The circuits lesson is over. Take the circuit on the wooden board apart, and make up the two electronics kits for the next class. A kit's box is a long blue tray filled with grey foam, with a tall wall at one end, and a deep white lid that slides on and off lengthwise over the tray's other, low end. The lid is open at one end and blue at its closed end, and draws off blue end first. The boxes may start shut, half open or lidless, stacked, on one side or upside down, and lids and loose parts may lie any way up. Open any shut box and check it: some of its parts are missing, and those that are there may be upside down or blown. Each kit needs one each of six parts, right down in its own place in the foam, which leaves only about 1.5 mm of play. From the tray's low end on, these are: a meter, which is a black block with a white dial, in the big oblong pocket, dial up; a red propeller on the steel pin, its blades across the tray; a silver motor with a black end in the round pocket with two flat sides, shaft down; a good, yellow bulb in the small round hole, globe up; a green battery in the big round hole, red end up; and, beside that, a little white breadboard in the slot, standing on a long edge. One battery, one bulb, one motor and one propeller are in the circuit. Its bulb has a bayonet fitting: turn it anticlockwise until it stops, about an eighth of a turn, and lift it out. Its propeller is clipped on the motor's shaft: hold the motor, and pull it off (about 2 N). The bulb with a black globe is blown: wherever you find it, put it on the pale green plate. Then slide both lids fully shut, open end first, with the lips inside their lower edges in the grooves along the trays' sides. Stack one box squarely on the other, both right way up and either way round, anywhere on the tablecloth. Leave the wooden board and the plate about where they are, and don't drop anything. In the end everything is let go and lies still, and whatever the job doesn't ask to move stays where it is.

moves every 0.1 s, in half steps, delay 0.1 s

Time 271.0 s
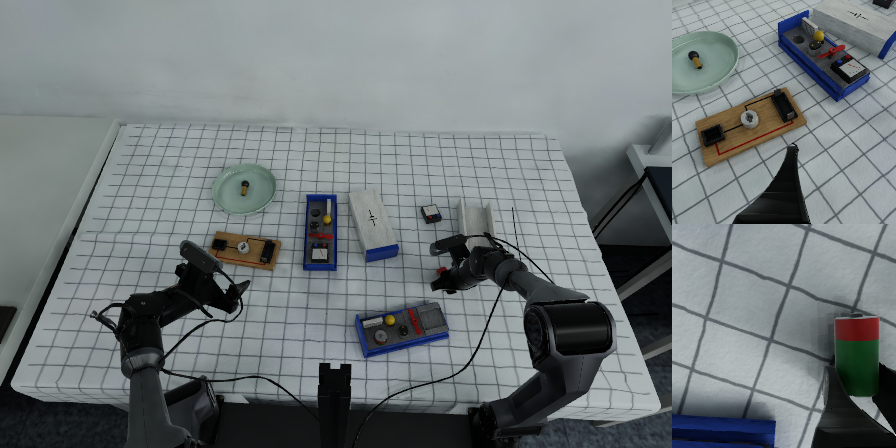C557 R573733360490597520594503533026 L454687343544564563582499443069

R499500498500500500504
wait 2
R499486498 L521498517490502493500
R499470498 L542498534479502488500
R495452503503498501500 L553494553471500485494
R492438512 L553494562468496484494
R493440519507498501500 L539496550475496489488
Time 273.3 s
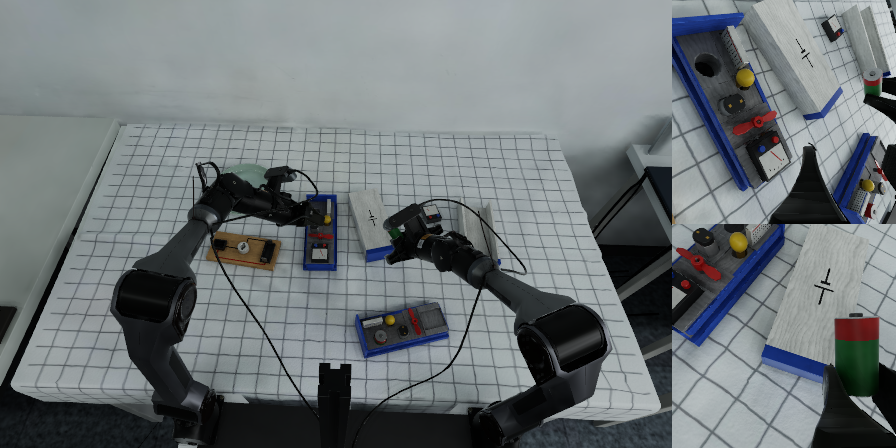C557 R538709380469576557583492556026 L494685380571569514568438462048

R424470531535490508500 L524508513494500496500
R419476524536490507500 L511504506
R426480521534492506500 L503500503
R431484512534494506500 L502500504
R440486508531494505500 L502500504
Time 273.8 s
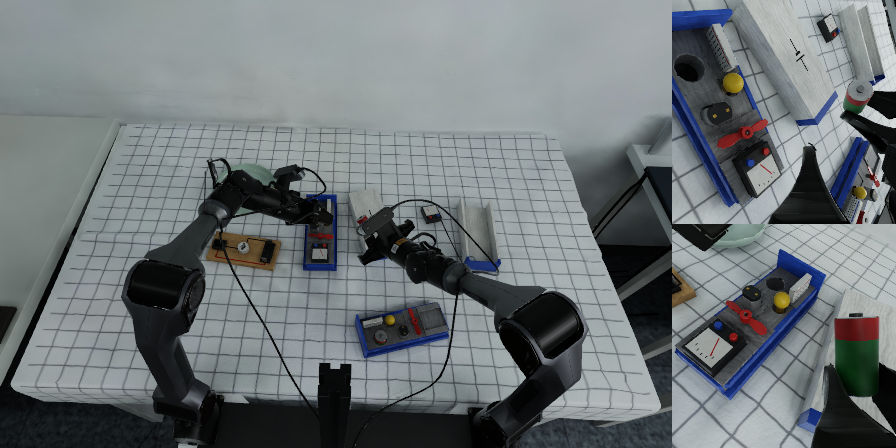C557 R521707384460561569578483560026 L498686381573568511566435464048

R444488504528496504500 L500500504
R453488504524496504500 L500500504
R472486506519498502500
R478484506517500503500
R480484505517500503500
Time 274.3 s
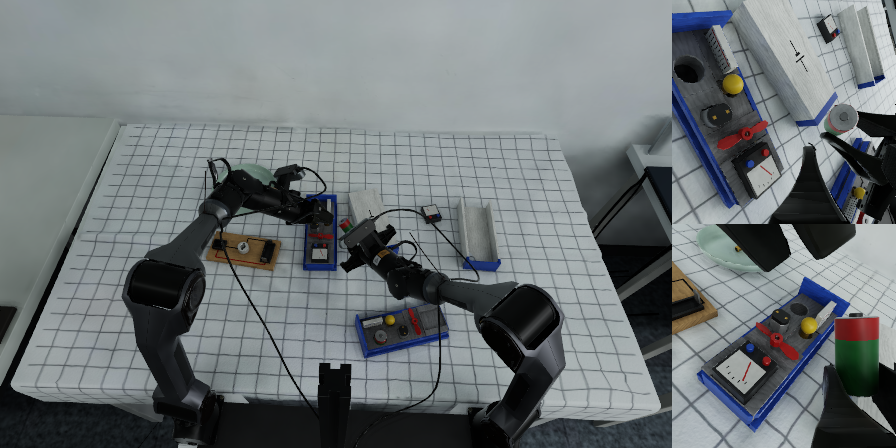C557 R512707383456550574576476561026 L498686382573567511566435464048

R479484503514500502500
R482486504514500502500
R482486504514500502500
R485486505514500502500
R484486503512500503500
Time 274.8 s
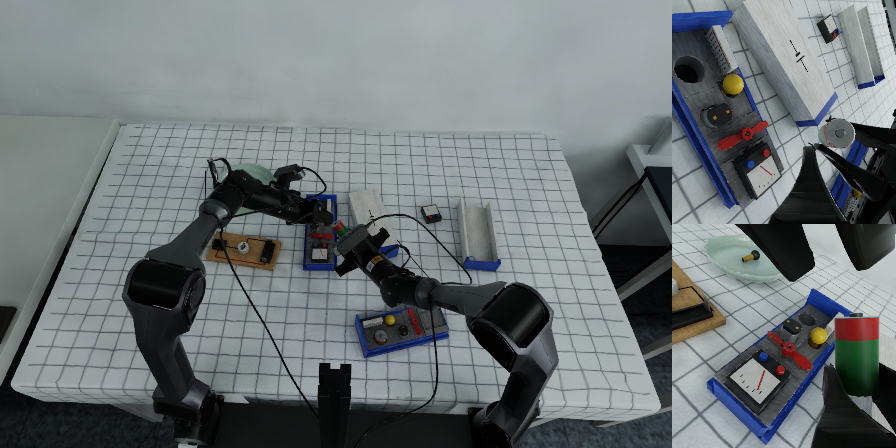C557 R507707382455545577575473560026 L498686382573567511566434464048

R487486506510500502500
R493486508507500501500
R497486508507502501500
R498484510507502501500
R498484510505502502500
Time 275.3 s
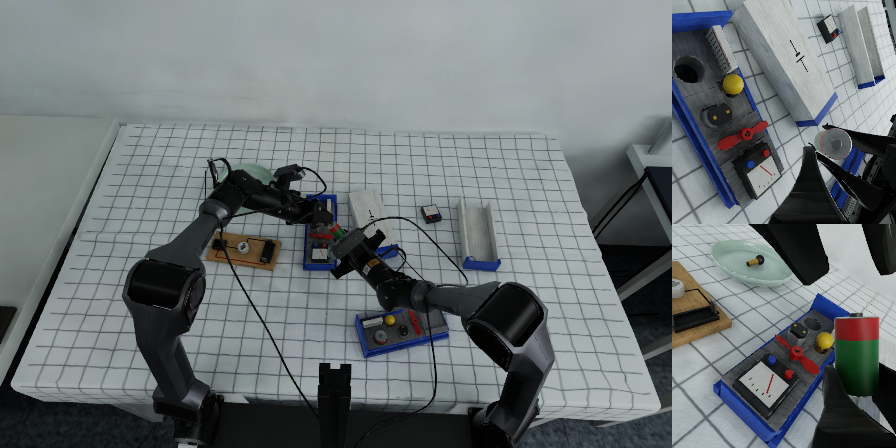C557 R506707381454543578575471560026 L498686382573567511566434464048

R501486511505502502500
R500486509
R500488509
R499490507
R498494505
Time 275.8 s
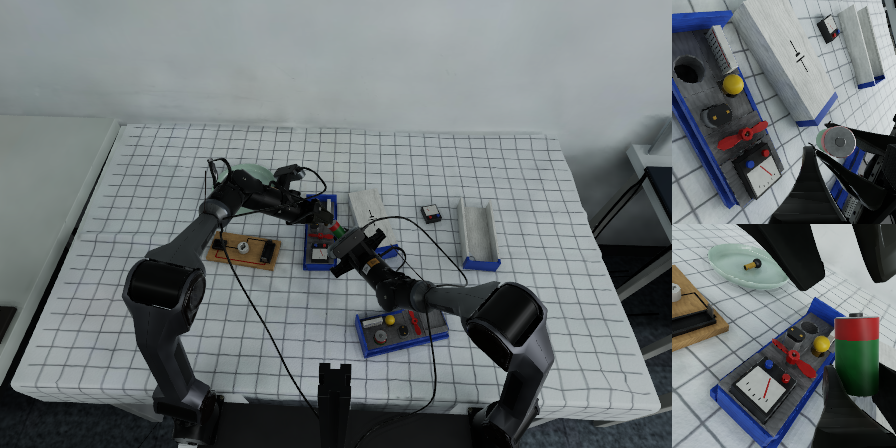C557 R506706382454541579575470559026 L498686382573567511566434464048

hold
hold
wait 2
L508508498500500496500
L515514495498498492500
L515514493499498494500
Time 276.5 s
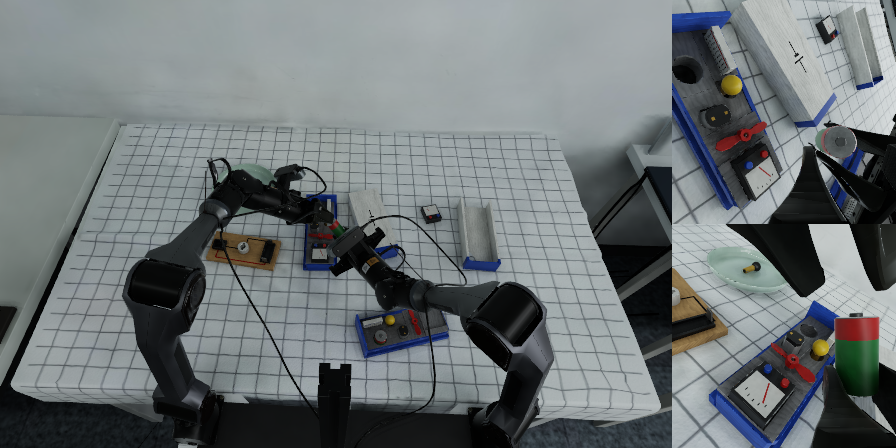C557 R505705382454540579575470559026 L499686382575566512565433464048

L515518495
L514520498
L514520498
L512520497
L514520496
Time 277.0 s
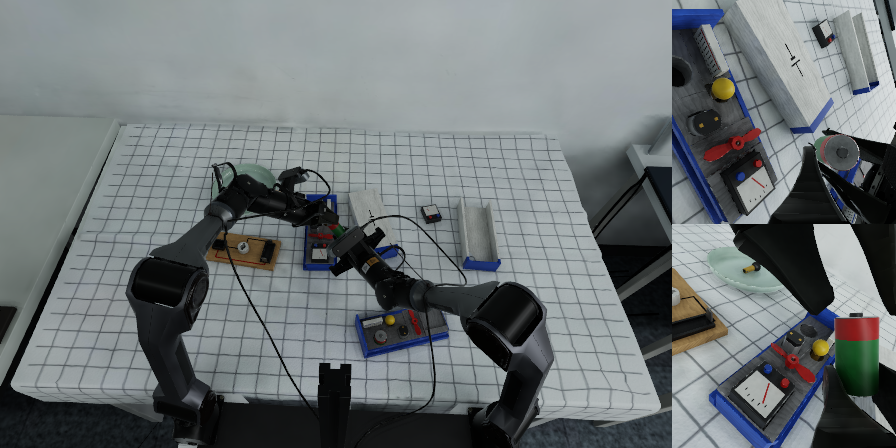C557 R505705382454540579575470559026 L501688382575564512564432465048

L514520496
L514520496
L508516494
L504512494
L502510495500502500494
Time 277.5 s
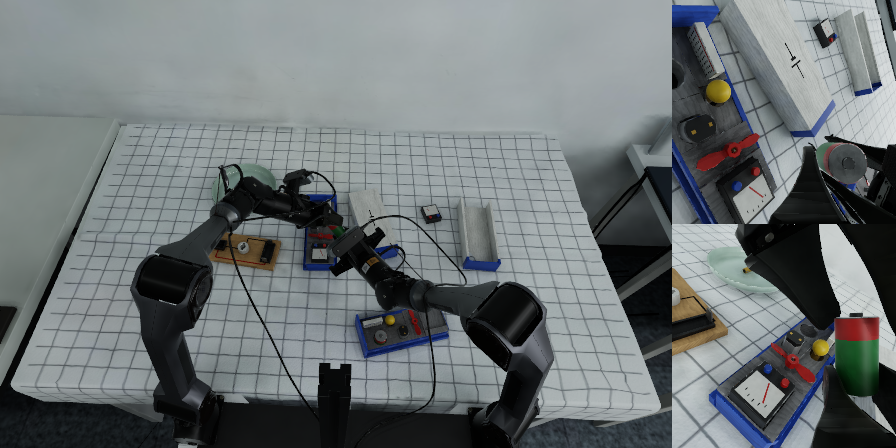C557 R505705382454540579575470559026 L503690383575564512564432465048

L501508493500502500494
L499510494500502500488
L500508496500502500488
L499504498500500500488
L500502500500500500488
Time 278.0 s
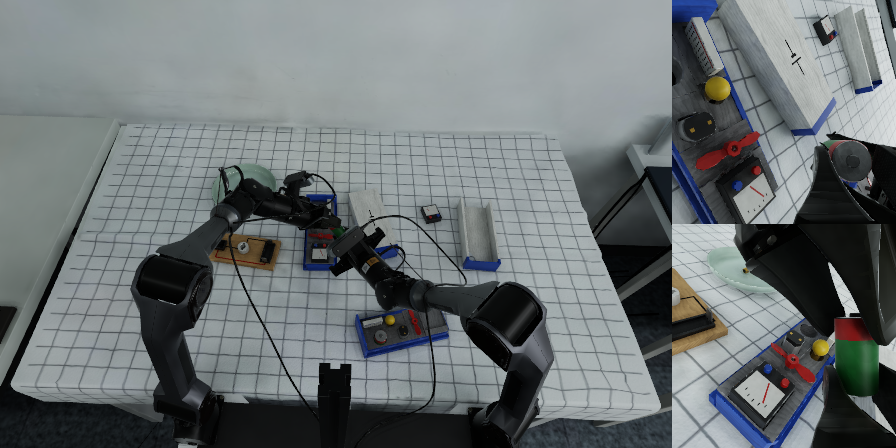C557 R505705382454540579575470559026 L504691382576564512564431465030

L500500500500500500488
L500498500500500500488
L500498500500500500494
L500498500500500500494
L500500500500500500494
